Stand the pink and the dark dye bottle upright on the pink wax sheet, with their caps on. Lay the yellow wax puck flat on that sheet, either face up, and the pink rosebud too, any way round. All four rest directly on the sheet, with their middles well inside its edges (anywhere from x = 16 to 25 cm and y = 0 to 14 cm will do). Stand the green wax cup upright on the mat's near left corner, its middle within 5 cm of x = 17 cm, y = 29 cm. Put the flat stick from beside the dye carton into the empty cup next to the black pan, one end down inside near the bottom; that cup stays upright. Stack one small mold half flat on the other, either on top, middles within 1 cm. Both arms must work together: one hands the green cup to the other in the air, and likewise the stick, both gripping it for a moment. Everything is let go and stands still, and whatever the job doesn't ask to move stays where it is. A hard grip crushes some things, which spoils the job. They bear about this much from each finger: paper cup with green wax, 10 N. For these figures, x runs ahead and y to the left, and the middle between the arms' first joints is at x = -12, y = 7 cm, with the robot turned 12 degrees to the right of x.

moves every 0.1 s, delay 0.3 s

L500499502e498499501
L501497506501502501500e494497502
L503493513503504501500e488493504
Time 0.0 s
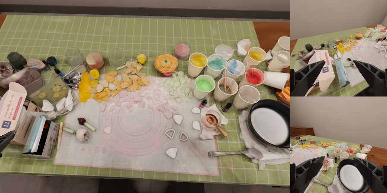C564 R605630283467527590594501534079e574638174 L403630290532556576592501460079e414627177

L505490520504505502500e482489507
L507489526505506502500e477485510
L511486532506507501500e473482514
L514485537506507500500e469478518
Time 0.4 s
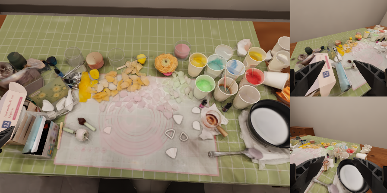C564 R605630283467527590594501534079e574638174 L404627294534554577590503457079e410625179

L518483542506508499500e467475523
L522484545506507498500e467472528
L525484549505505496500e468470532
L529488551504504494500e470468538
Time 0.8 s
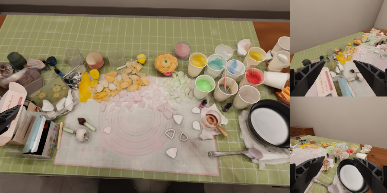C564 R605630283467527590594501534079e574638174 L410619309542546578586509449079e400617185

L531492553503503492500e473467543
L531498554500500491500e477467548
L531506555497497490500e483467552
L531514554495495490500e488468556
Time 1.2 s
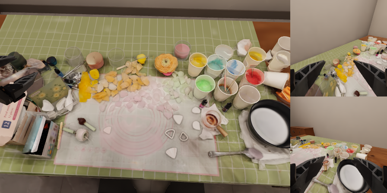C564 R605630283467527590594501534079e574638174 L421611330550534579583507444079e387604200

L529525552492492491500e495470558
L526535549489489492500e501473560
L524545544488487494500e508477561
L519552537486485497500e514479560
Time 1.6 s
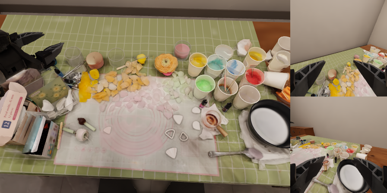C564 R605630283467527590594501534079e574638174 L435612353550529582586491450079e382591223

L516559529484484499500e519483558
L513563520484483501500e524487555
L509566511484483503500e527491551
L506564502484483506500e530494547
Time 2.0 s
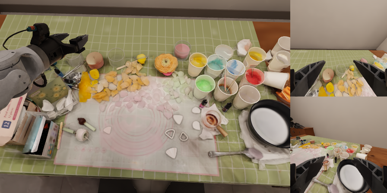C564 R605630283467527590594501534079e574638174 L444630370535541584593476473079e386581247

L502560494484483507500e531496542
L501553488486485507500e531498536
L498546485488487508500e530500531
L498539483489488509500e528502526
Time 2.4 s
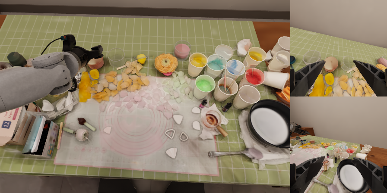C564 R605630283467527590594501534079e574638174 L447656374509561579597478505079e398577267

L498531483490490508500e525503521
L499523485493492506500e520502516
L498516489495494505500e515502511
L499510492497497503500e509501506
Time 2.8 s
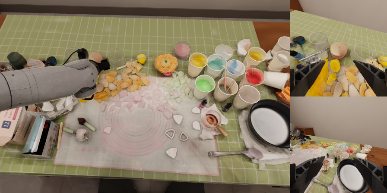C564 R605630283467527590594501534079e574638174 L446673368487574566596492527079e410577279

L499504497e503500502
L499502499
hold
hold
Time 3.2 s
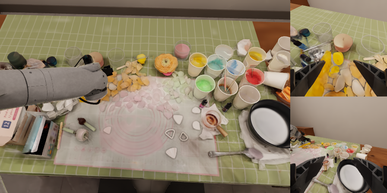C564 R605630283467527590594501534079e574638174 L446679364478576561594500534079e416578283

hold
R500499502e502499500
R498496508501499499500e508497501
R495493515501497498500e516494502
R492491522502495497500e525490503
R488489529502494497500e532486505
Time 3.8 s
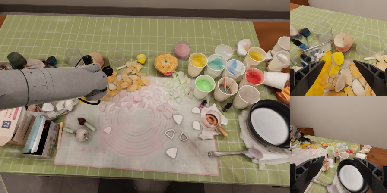C564 R606629284467527590594501534079e575638174 L446679364478576561594500534079e416578283

R484491534501493497500e537482508
R479492538501493497500e541478512
R473495540500493498500e542474515
R467500539498492498500e544470520
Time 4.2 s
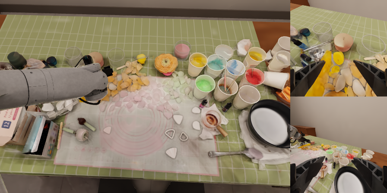C564 R603625294463525589592496540079e585633176 L446679364478576561594500535079e416578283

R462506538496492499500e543467525
R459514536494493499500e541464530
R457523532492494499500e538462535
R457531527490495499500e533461539
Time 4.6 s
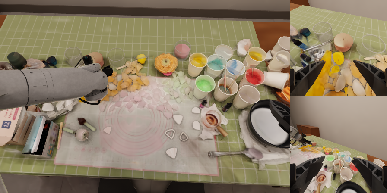C564 R592622311455526586588493548079e602622182 L446679364478576561594500535079e416578283

R459540521488496498500e528462543
R462547514486498496500e522463545
R467551508485500495500e516465546
R473553501486500494500e511467545
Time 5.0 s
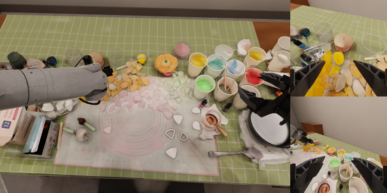C564 R576630325450535580585499553079e617607196 L446679364478576561594500535079e416578283

R480554496487500493500e506470544
R487553491487501492500e502475541
R492549488488502491500e499479537
R496541488490502491500e497483533
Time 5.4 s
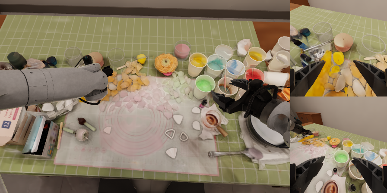C564 R564650330454552572585504552079e624593214 L446679364478576561594500535079e416578283

R500531490492501492500e496485526
R500520493495501494500e496490519
R502514495497501497500e498495511
R500506497e499498504
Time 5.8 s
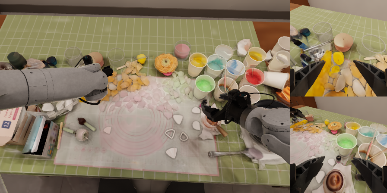C564 R562668326464568564588502548079e624585228 L446679364478576561594500535079e416578283

R500502499
hold
hold
hold
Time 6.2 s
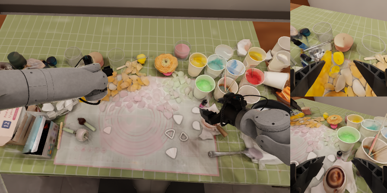C564 R562673324467572561588500547079e624583233 L446679364478576560594500535079e416578283

R499504504500500500494 L499504503500500500494
R498507507500500500494 L498508506500500500494
R498509508499500499488 L498510507500500500488
R497509508500500499488 L498510507500500500488e513497508
R496508508500499499488 L498509507500500500493e515495508
R496510506499499500488 L495506509
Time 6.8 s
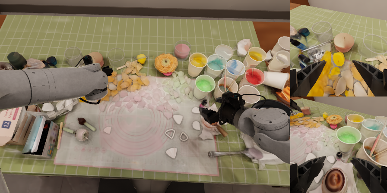C564 R561674326467572561588501547072e623581237 L445681365477576561594500535072e417579284

R496508508500500500488 L495508508
R496509506500500500488 L497510506
R497505503500500500488 L499506504e511496505
R499505503500500500488 L499504504e512495505
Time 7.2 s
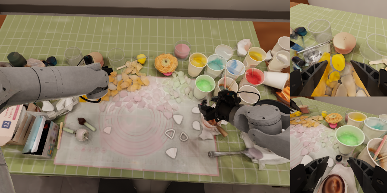C564 R560678329467572561588500548054e620580244 L444685368477576561594500535063e422579287

R498505505500500500488e492494514 L497502507
R498504503500500500493e493493513 L497503504
R500502501500499499488 L500502500499500500494
R501501501500500499488 L501501500499500499494
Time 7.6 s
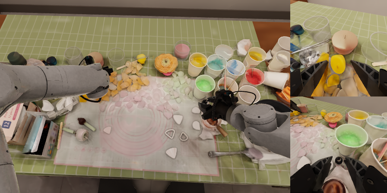C564 R559680331467572561588501547036e619580248 L443688370477576561594500535063e425579288

R501500501500500500488 L501500501500500500488
R500500500500500500488 L501499501501501500488
R500500500500500500489 L501499500500501500488
R500500500500500500494 L500500499500500499488
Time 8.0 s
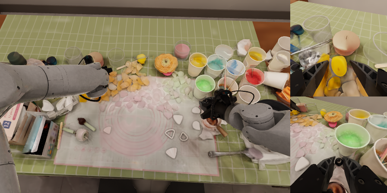C564 R558681332467572561588500548021e617578251 L443689370477577560594500535055e425580288

R500500500500500500494 L499500500500500500488
R500500500500500500494 L500500500500500500488
R500500500500500500504 L500500500500500500488
L500500500500500500494
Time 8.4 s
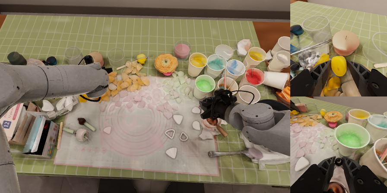C564 R558681332467572561588500548020e617578251 L443689371478577560594500535039e425580288

L500500500500500500494
R502496497 L502496497500500500494
R503492494 L503492494500500500504
R503490493 L502489494
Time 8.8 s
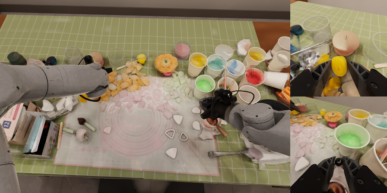C564 R558681332467572561588500548020e617578250 L443689371477577560594500535037e425580288

R502489494 L501488495e500486498
R501487496 L500488497e501486498
R500486498 L501487499
R500491500 L500492499
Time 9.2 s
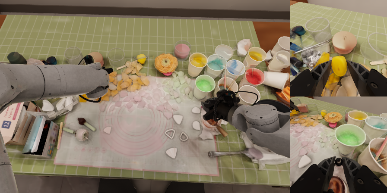C564 R560678329467572561588500547020e619578246 L444686368478577560594500535037e424577288

R499496500 L499497499
hold
hold
hold
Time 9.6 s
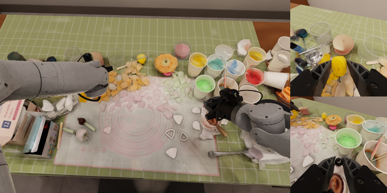C564 R560674329467572561588500547020e621577242 L445682368478576561594500535037e424573287

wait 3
L502500500501502501500e500499500
L507498501502508502500e502496500
L515496500504516504500e504492500
L523495496506522506500e506489500
L531497487505528507500e507486500
L538499477504533507500e508484499
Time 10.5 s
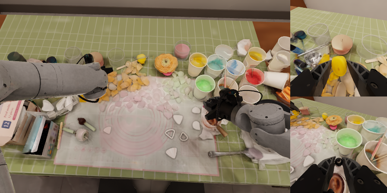C564 R560674329467572561588500548020e621577242 L446681368481574564596501527037e425572287

L541502465502536505500e509482498
L541506449499538504500e509480497
L536507436497537503500e509480496
L531507427494535502500e509481495
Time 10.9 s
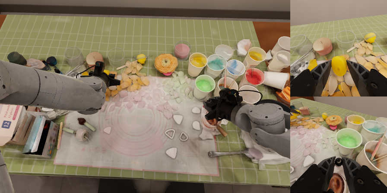C564 R560674329467572561588500548020e621577242 L460680361506568573598509483037e427566286

L525506422492532501500e508482495
L518503424491527500500e508484495
L511502432491522499500e507487496
L506499448493516499500e505490497
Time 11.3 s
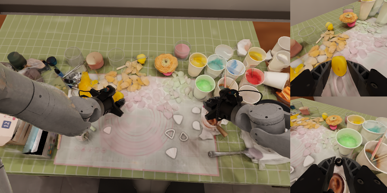C564 R560674329467572561588500548020e621577242 L475682334541572556574510434037e431559285

L502499469496509500500e503494498
L502499488499504500500e502498499
L501500497
hold
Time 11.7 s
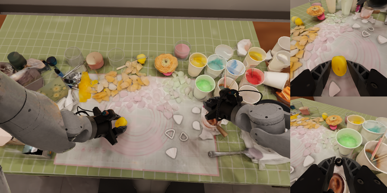C564 R560674329467572561588500548020e621577242 L479682309554577534553501415037e433554283

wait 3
R494500501500499499500e498498506
R476499501501495498500e491494519
R450498499501489497500e482491536
R427499491501485497500e472492548
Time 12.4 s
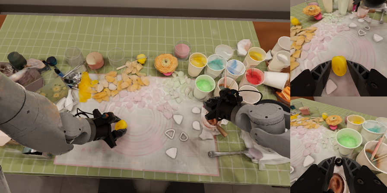C564 R560674329467572561588500548020e620577244 L479682307555577533551500414037e433553283

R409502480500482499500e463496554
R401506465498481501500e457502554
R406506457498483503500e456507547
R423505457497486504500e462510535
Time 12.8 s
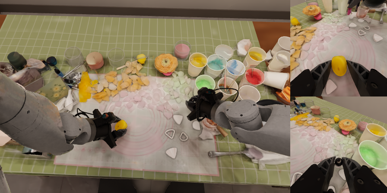C564 R538673328461572557580495560020e612575258 L480682307555577533550500414037e433553283

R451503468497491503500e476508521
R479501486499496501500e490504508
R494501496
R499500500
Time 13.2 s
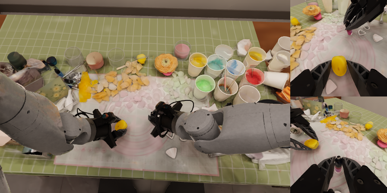C564 R505675314448572546566499576020e598576275 L480682307555577533550500414037e433553283

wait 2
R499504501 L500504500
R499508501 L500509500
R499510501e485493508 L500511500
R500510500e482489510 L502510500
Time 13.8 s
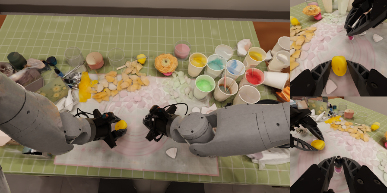C564 R502676312447572545564500577020e595577277 L479683307555577533550500414037e433554283

R502509501 L502509500
R502508501 L501508500
R501505501500500500514e491495504 L501504500500500499518
R501503500499500500513e492494503 L501501501500500499518
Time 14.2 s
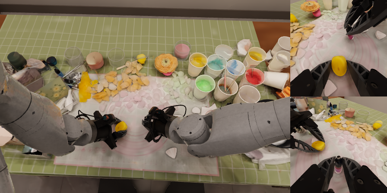C564 R501679312446572545564500577020e591576279 L479687307555577533550500414037e433557285

R502501501500500499508 L501500501500500500511
R501500502
hold
hold
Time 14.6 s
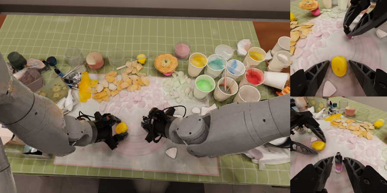C564 R501680312446572544564500577032e589575281 L479688307556577532550500413053e433559286

hold
R504497498 L497495498500499500510
R507492496 L494491496500500500510
R508490494 L491489496500500500505
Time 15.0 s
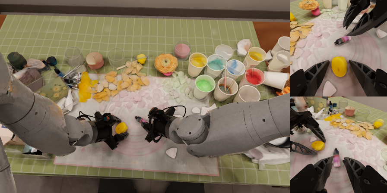C564 R501680312446572544564500577032e589574281 L480688307556577532550500413054e433559286

R507489493e500482496 L491489496
R506489493e498481496 L492489495
R506488495 L493488495
R504487497 L495487497
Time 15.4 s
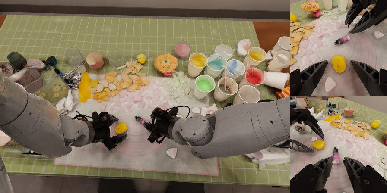C564 R504678311447572545564500577032e591572279 L477685305556577532550500414063e432556284

R503487497 L497486499
R501492498 L498492500
R500497499 L498498500
hold
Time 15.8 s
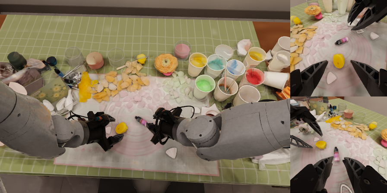C564 R506673309447572545564500577032e591566277 L475680304556576532550500413063e431551281

hold
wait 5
R511499508500504499500e505498496
R542496528500517497500e516493486
R582492548501533495500e528488473
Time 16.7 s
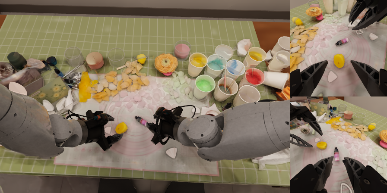C564 R506671309447572545564500577032e593564275 L475679304556576533550500414063e431549280

R611488552501543495500e537487461
R624486538499548497500e540491453
R621488517497549499500e539498450
R600494497495544502500e533505453
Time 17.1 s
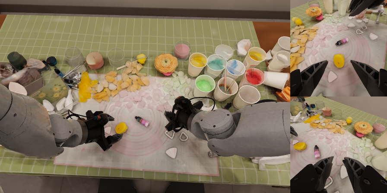C564 R530670321468575558586497552032e600562267 L475679304556576533550500414063e431549280

R570500487495534505500e524508463
R539501489497520504500e514506477
R516500497499507501500e506503490
R504499501
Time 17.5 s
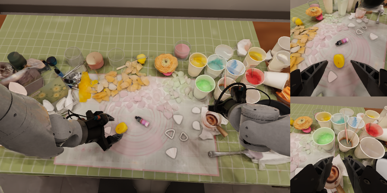C564 R574667323509579560599498488032e613561249 L475679304556576533550500414063e431549280

R502499501
R502499501
hold
hold
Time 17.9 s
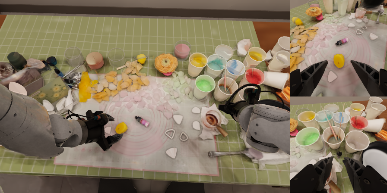C564 R581668321513581557597500477032e616563244 L475679304556576533550500414063e431549280

hold
L503500501500501499500e500501501
L509500504500505498500e501503502
L516500510501509496500e501507505
L523500514502514494500e501511507
L528499515502518493500e502515509
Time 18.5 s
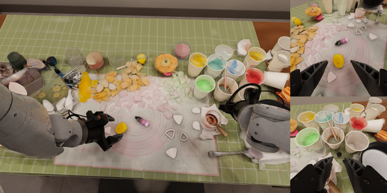C564 R581668321514581557597500477032e616563244 L476679304557576531549499413063e431550280

L529498516502520492500e502517510
L528498516502523492500e502520511
L525499515502524494500e502522511
L521499515503524495500e502523511
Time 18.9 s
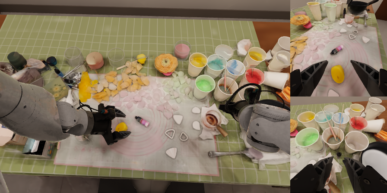C564 R581668321514581557597500477032e616563244 L485679307569570517528496404063e432555283

L515499513503524495500e503524510
L508500513503523497500e503525509
L502502513503522499500e502524508
L497503513503520500500e502523507
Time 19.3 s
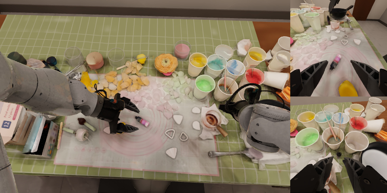C564 R581668321514581557597500477032e616563244 L494678311577564491491496400063e432563287

L492504514503516501500e502521505
L491503513503513502500e502518504
L491503511503511502500e502514503
L493502509502508501500e502511502
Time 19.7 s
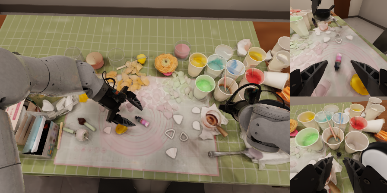C564 R581668321514581557597500477032e616563244 L493679314570564468460499408063e433573290

L496501506501504501500e501507501
L500500503e501502501
L502500501
L502500501
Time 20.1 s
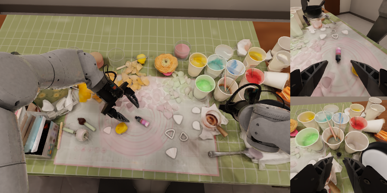C564 R581668321514581557597500477032e616563244 L489680317563567460447500415063e434578291

L502499501
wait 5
L503504499500500500494
L506507498500501500494
L507509495500501500488
L508509495500501500488
L507509494499501500488
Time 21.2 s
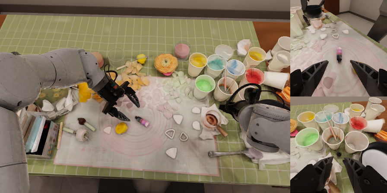C564 R581668321514581557597500477032e616563244 L490681318563567460447500415060e434579291

L507509494500500500488
L507508495500500500488
L506508493499501500488
L505508495499500500492
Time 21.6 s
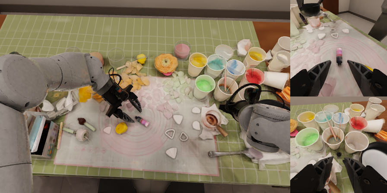C564 R581668321514581557597500477032e616563244 L493685316563567460446500416043e437581292

L505507496
L503504498500500501488
L501502498500500501494
L500501499500500500488
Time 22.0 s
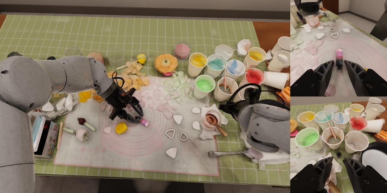C564 R581668321514581557597500477032e616563244 L496687314563566460446500416029e438582293

L499501499500501500489
L499501499500501500489
L499501499500500500494
L499500499500500500494
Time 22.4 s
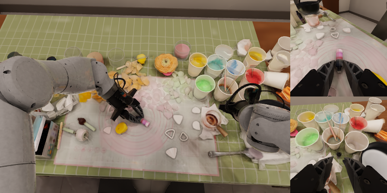C564 R581668321514581557597500477032e616563244 L496688314563567460446500416020e438583293

L500495499500500500494
L499489499500500500504
L499485501
L499485501
